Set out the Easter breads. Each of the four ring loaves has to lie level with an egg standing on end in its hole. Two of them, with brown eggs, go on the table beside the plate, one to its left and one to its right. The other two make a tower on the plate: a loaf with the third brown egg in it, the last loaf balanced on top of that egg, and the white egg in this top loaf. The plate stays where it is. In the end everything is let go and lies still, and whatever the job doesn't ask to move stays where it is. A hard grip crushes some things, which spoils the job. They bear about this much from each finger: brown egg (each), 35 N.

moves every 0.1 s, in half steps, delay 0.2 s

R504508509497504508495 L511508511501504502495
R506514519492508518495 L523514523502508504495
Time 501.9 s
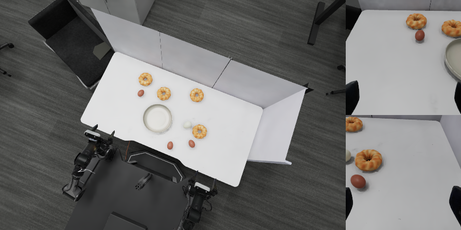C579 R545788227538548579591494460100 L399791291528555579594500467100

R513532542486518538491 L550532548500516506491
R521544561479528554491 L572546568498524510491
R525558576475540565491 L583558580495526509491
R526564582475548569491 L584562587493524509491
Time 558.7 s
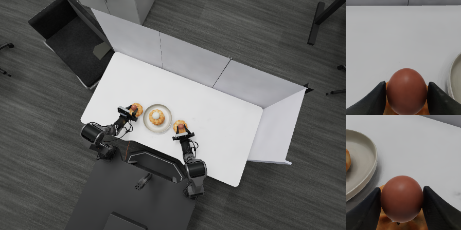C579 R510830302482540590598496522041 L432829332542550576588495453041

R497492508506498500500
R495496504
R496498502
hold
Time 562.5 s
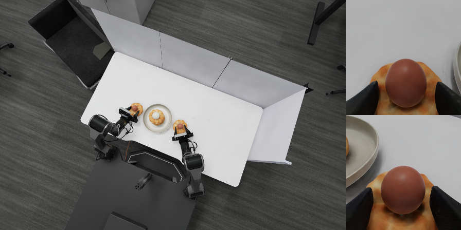C579 R509837301481540590597494523058 L431836331543553574588495452058

R515430431507500501500 L472442458501498502500
R518426419 L469448452496498506500
R520424414504500500500 L470452448490498508500
R519428416499500498500 L477452440489504505500
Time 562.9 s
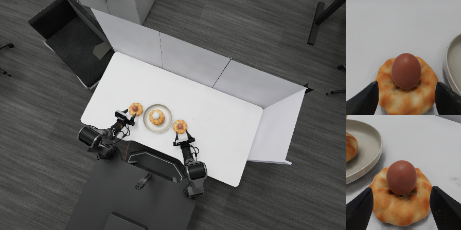C579 R511830291481540589597494523058 L427829324541555573588496453058

R519436421495500498500 L483454429487508501500
R513456438 L478454431493506499500
R509472455497500499500 L471454436
R504480479 L471460456504498500500
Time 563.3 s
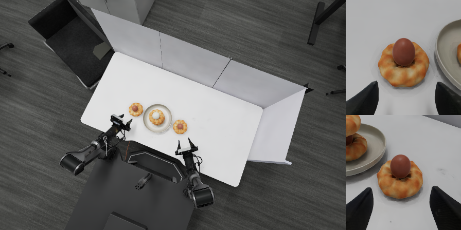C579 R515820276481543588597494523058 L422823312540562567588495452058

R502482495 L472466475507494501500
R499482503506500500500 L484472494508494499500
R500482504507500501500 L496472506509496496500
R500482506507500501500 L505470511511498495500
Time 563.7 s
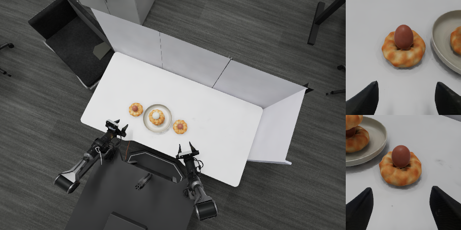C579 R516819272482546587597495524058 L416820304539564566588496452058

R499482507509500501500 L508470514512500493500
R499484507507500501500 L510470513512500493500
R499486507507500501500 L512470512512500493500
R500490504 L512472512510502494500
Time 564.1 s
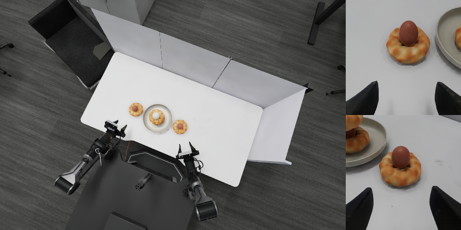C579 R516818272482546587597494523058 L415820303537565566589497454058

R500492504 L508480510509500496500
R499496503 L506488504506500498500
L503494501
hold
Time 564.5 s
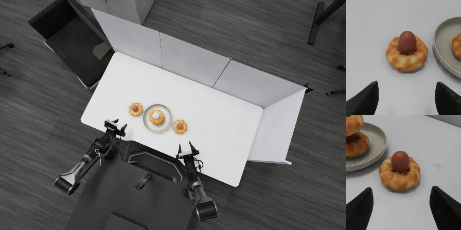C579 R516817272482543588597494523058 L416817305539561569588496454058

hold
hold
hold
hold
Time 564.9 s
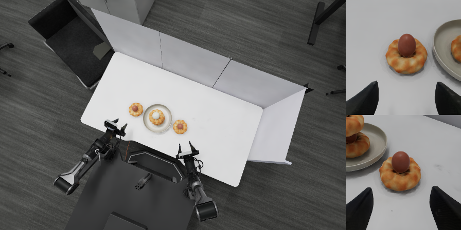C579 R516817272481543588597494524058 L416816305539560569588496453058

hold
hold
hold
hold
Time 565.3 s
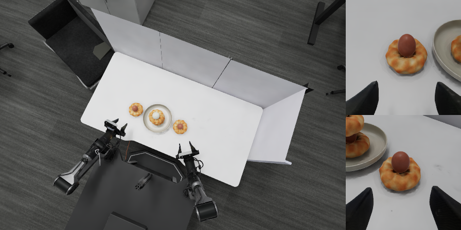C579 R516817272481543588597494523058 L416816305539560570588496453058

hold
hold
hold
hold
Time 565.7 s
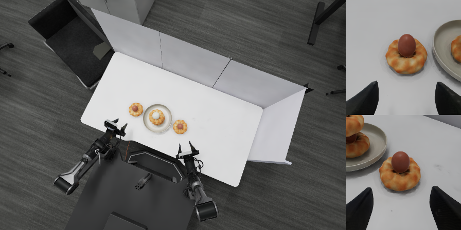C579 R516817272481543588597494523058 L416816305539560570588496453058

hold
hold
hold
hold
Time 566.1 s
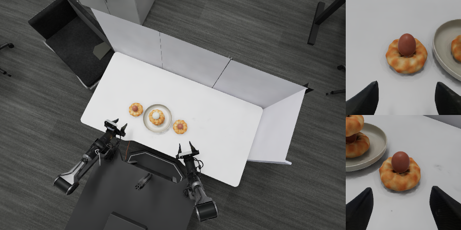C579 R516817272481543588597494523058 L416816305539560569588496453058

done
